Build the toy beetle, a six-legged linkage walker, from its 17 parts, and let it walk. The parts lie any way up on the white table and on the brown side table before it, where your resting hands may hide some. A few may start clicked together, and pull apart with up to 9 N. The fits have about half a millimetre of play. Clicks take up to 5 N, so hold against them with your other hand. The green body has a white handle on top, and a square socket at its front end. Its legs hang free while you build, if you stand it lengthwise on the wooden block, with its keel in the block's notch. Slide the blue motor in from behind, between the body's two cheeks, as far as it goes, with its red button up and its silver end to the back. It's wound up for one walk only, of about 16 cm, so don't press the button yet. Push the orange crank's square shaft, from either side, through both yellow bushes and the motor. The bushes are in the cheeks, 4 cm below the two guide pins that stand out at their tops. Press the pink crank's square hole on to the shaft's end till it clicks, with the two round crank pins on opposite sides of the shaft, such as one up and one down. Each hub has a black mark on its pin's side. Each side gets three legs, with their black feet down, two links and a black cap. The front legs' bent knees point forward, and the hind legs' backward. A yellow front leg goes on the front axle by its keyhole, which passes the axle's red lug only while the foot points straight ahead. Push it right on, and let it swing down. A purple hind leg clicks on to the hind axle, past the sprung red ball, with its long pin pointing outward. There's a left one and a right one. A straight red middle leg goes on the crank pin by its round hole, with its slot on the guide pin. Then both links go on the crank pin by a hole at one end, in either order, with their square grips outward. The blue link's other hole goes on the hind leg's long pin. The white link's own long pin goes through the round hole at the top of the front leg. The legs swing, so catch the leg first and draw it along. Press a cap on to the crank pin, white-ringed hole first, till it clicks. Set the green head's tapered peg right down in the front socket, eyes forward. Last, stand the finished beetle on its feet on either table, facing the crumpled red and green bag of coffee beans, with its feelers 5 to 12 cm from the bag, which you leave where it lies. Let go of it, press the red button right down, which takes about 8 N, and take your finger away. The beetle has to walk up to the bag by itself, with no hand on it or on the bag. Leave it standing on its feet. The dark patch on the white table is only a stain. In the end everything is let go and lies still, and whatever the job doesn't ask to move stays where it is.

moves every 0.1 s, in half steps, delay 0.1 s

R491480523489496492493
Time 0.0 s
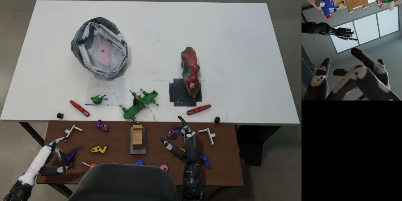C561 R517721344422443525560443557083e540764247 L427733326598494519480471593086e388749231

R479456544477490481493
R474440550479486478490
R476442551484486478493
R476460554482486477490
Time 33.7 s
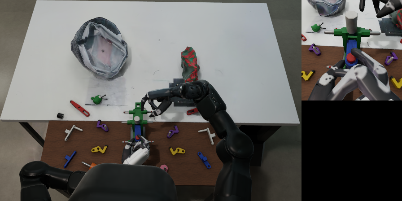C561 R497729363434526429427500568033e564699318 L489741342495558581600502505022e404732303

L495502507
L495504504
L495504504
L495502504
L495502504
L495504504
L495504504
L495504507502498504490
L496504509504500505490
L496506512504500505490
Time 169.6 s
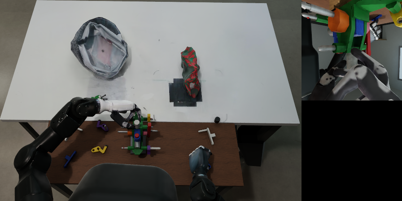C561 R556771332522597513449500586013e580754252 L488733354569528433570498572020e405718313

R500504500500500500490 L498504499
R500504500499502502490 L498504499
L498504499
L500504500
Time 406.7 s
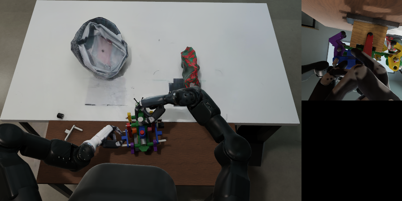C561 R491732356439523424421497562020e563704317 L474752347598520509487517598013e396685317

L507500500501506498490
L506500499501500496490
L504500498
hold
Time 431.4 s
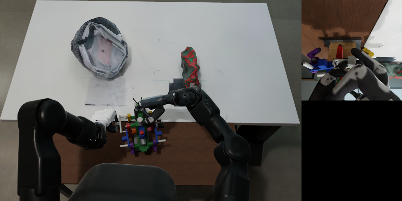C561 R490732355440523424421497561020e563704317 L467751362569572507491499600014e432657323

L507500497
L507500497
L507500497
L507500497
L507500497
L507500497
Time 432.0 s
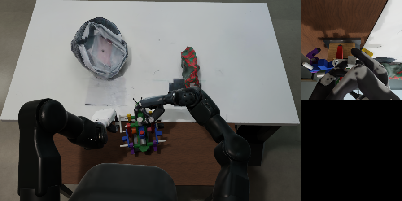C561 R490732355440523424421497561020e563704317 L467751362569572507490499600014e432657323

L507500497
L504500498
L504500498
L505500496
L505500493
L505500493
L505500493
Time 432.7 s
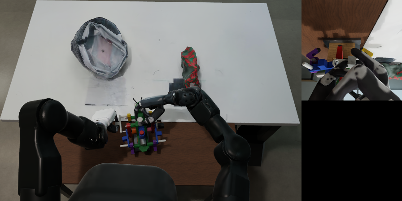C561 R490732355440523424421497561020e563704317 L467751362568573508490499599014e432657323

L505500493
L503498495
L505498496
L504498498
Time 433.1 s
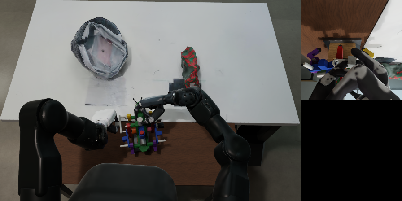C561 R490732355440523424421497561020e563704317 L467751361568573508490499599014e432657323

L504498498
L504498498
L504498498
L504500498
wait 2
L504500498504502498490
L502502497507502500490
L501504498507500500490
L501504498507500500490
L503504500
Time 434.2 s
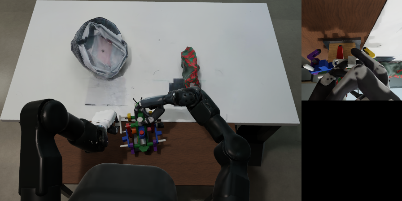C561 R490732355440523424421497561020e563704317 L467751361568572510490495599014e433658324

hold
hold
L496502502
L496500502
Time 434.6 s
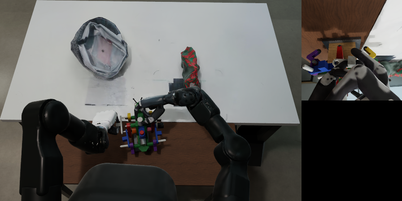C561 R490732355440523424421497561020e563704317 L468751361569572511490494599013e433659324

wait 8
L499500502502504501490
L502500501502508501490
L503502500501500496490
L504502501500496493490
L507500500500492497490
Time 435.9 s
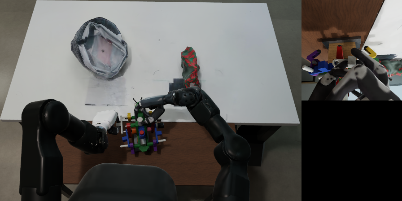C561 R490732355440523424421497561020e563704317 L468751361569571511492493599013e433659324

L508500499499492502490
L510500500500498507490
L507500500497502510490
L506500499499504504490
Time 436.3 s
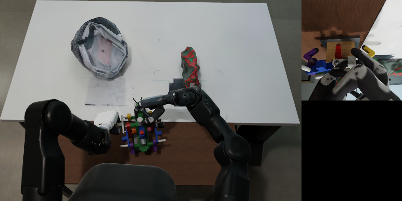C561 R490732355440523424421497561020e563704317 L469751361569572513488493599013e435659324

L501500498498506499490
hold
hold
L502502497
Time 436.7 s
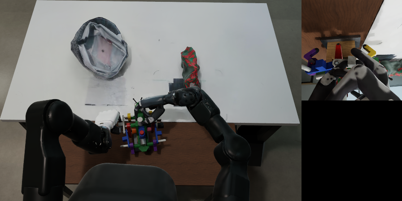C561 R490732355440523424421497561020e563704317 L470751361568572512491493599013e435659324

L502502497
hold
hold
hold
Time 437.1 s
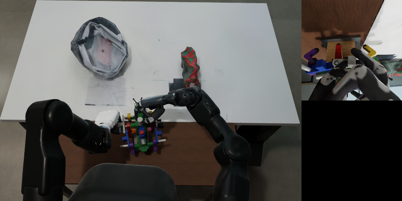C561 R490732355440523424421497561020e563704317 L470751361568572511491493599013e435659324

L503502500500504500490
L504502501500506500490
L504500501501500496490
L506500502502496494490
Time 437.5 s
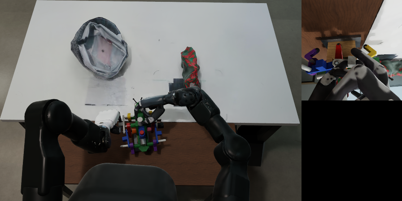C561 R490732355440523424421497561020e563704317 L470751362569572510492493599013e435659324

L509500501502494497490
L509498501502492501490
L510498503501498506490
L510498503500502510490
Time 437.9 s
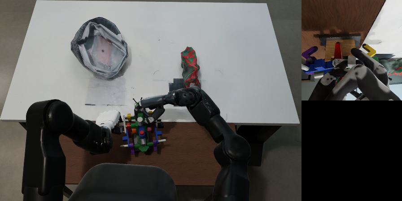C561 R490732355440523424421497561020e563704317 L471751362569571513488493599013e436660324

L506500502499504504490e522490496
L503500502501506498490e508496499
hold
hold
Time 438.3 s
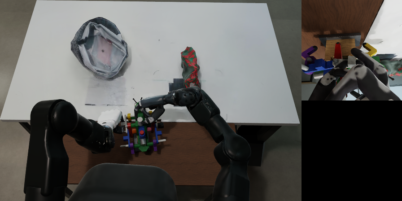C561 R490732355440523424421497562020e563704317 L472751362569572512490493599013e439659324

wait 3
L500500500
L500500500500500500515
L500500500500500500515
L500500500500500500508
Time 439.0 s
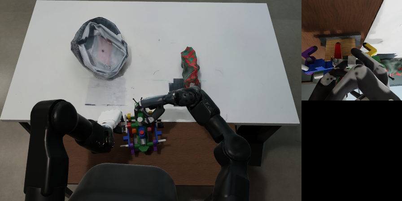C561 R490732355440523424421497562020e563704317 L472751362569572511491493599016e439659324

hold
hold
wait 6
L481480499
L462462498
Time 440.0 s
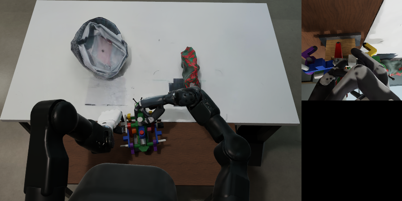C561 R490732355440523424421497562020e563704317 L473751361569572511491493599020e438658324

L450454501500500497500
L446456503501500496500
L443478511502506484500
L442498515501514474500e363534485
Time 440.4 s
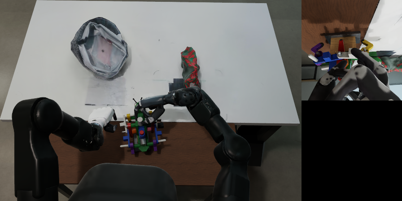C561 R490732355440523424421497562020e563704317 L465744361572569508495493600020e428653321

L424520517501514471505e342562480
L412530520501510468505
L409534521502510470506
L409534524506512475505e390582461
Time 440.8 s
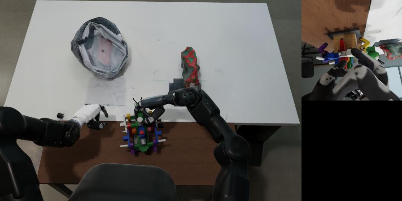C561 R490732355440523424421497562020e563704317 L455745364585553497509490599022e403661317

L430530516504506483500e414570465
L427530516507500487506
L430530516510508490506
L424532520511510491500
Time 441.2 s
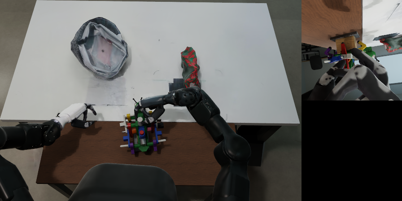C561 R490732355440523424421497562020e563704317 L442749368590542492517482597026e388674311

L420536519511508498506e454572467
L416538521511504505505e442586451
L416534521512500504500
L439526510507496500500
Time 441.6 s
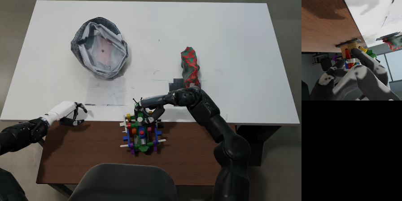C561 R490732355440523424421497562020e563704317 L431753372589544487526473593029e381686306

L440528509503494507505e474556464
L436530511504498518505e482552467
L428522522507496517500
L422528520504492522500
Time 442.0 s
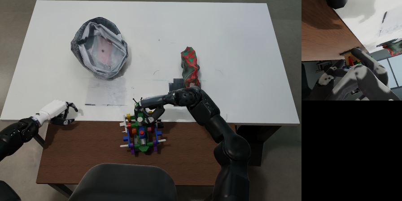C561 R490732355440523424421497562020e563704317 L419757375585552489530471591031e375697299

L424528520501490526500
L450520511499494522500
L458512514496494522500
L461512514494494523500
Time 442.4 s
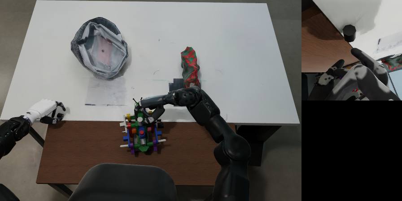C561 R490732355440523424421497562020e563704317 L406762378576565493529475592031e375700297

L464506516496492522500
L477504511500496514500
L484502508497498510500e502504501
L484506506495496511500e502504501
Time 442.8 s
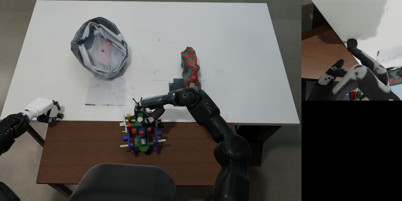C561 R490732355440523424421497562020e563704317 L400764380567574494529482594031e375699298

L484502508497494508500
L484506506497496510500
L485506507497496510500
L488504506496498509500
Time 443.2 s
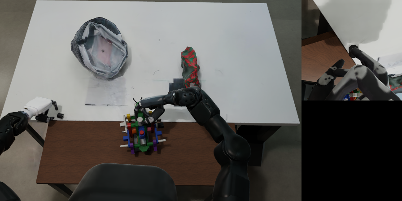C561 R490732355440523424421497562020e563704317 L396765381562578494527486595031e376699299

L488502506496498509500
L491500506498498506500
L497498505
hold
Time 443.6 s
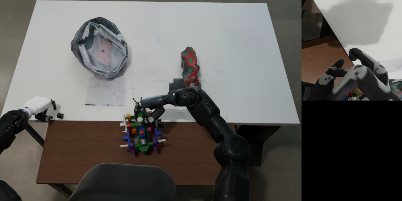C561 R490732355440523424421497562020e563704317 L395765382559581493527489596031e376698300

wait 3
L507512500
L516522499
L520524497
L515522496
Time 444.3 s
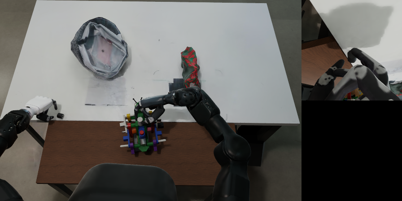C561 R490732355440523424421497562020e563704317 L396767382558581493526490596031e377699300

L512518497
L511516498
L511514498
L511514498
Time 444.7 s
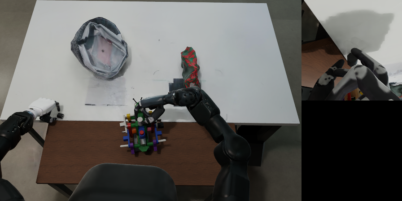C561 R490732355440523424421497562020e563704317 L398770382558581493526490596031e378701301

L511514498
L510512497
L507506497501500498466
L502504497501500498466
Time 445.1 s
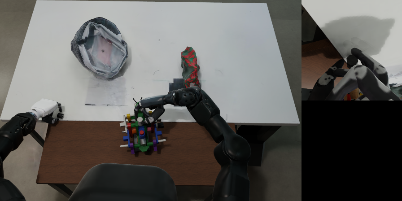C561 R490732355440523424421497562020e563704317 L399772382558581493526490596025e379702301

L501502498501500498484
L501502498500500500483
L501502498500500500483
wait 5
L501474498
L501448498
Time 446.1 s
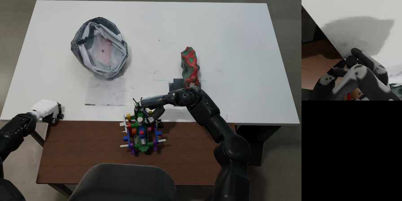C561 R490732355440523424421497562020e563704317 L400772381558581493526490596020e378701300

L503440472507506510490
L492438453518506523490
L501450437520510527490
L508462434519510528490
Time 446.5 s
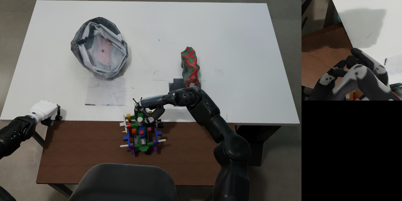C561 R490732355440523424421497562020e563704317 L400764374548588496531487594020e372694295

L515470442519510528490
L521474446519512528490
L525478451519512528490
L521496444515504523490e484634410
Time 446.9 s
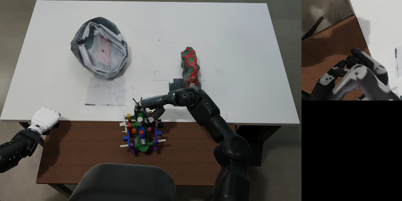C561 R490732355440523424421497562020e563704317 L403756365526596508544481588020e366693285

L515512437513502527490
L524520436513504527490
L531520446513508524490
L536514457513508524490
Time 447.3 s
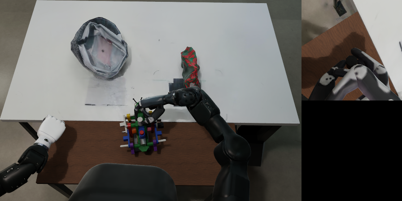C561 R490732355440523424421497562020e563704317 L407754356504598521553480583020e365712274

L534512466513508527490e521560481
L540512472516510526490
L541520473513510527490
L542522476512510528490
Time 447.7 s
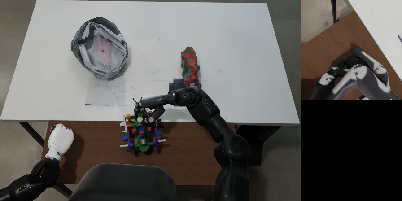C561 R490732355440523424421497562020e563704317 L413754351485592535562481576020e368723270

L544522483515510528490e543572481
L547522487515510528490e549580473
L547532487513506527490
L545534493515506528490
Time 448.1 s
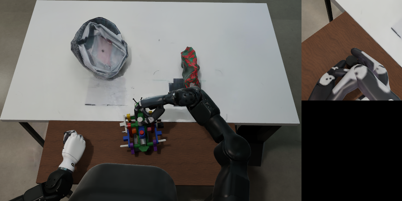C561 R490732355440523424421497562020e563704317 L422756348469581549571486569020e376735267

L549536501513508529490
L546534504510508527490e549548493
L534524504507504517490e539538491
L524522507505502511490
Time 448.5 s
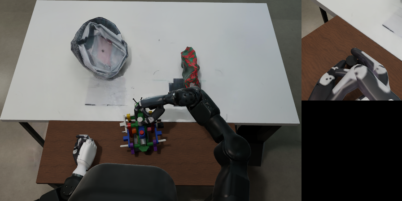C561 R490732355440523424421497562020e563704317 L431761347457568559577493564020e384743266

L519518511505502511490
L518516513505502511490
L519512511504504508490
L517508510504504508490
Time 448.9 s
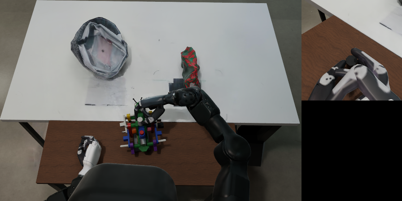C561 R490732355440523424421497562020e563704317 L434764349453563562578496563020e388747266

L512506511504502508490
L513506512503502507490
L515506510504502505490
L510504510504502505490
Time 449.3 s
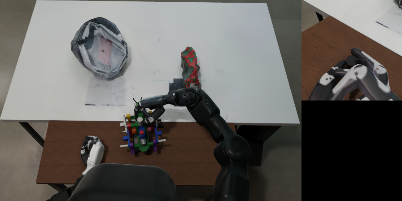C561 R490732355440523424421497562020e563704317 L436766350451559564579498561020e390748267

L505502506
L503498507
L501496506
L501498506
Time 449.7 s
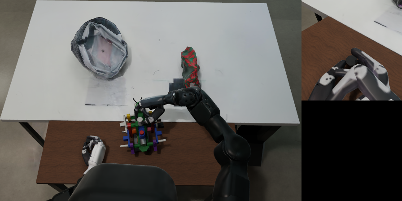C561 R490732355440523424421497562020e563704317 L437767350451558565579499561020e391749267

L501498506
L502498504
L502498504
L500498503
hold
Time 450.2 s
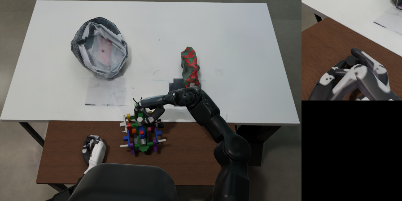C561 R490732355440523424421497562020e563704317 L438767351451558565579499561020e392749268

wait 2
L500508500
L501514498
L501516498
L504514498
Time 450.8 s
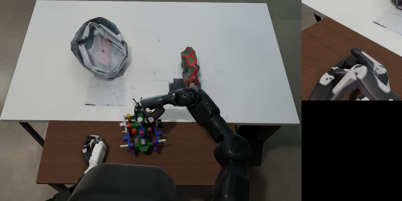C561 R490732355440523424421497562020e563704317 L438767351451557566579499561020e392749268

L501516498
L500518497
L500512497499500502522
L501506496499500502522
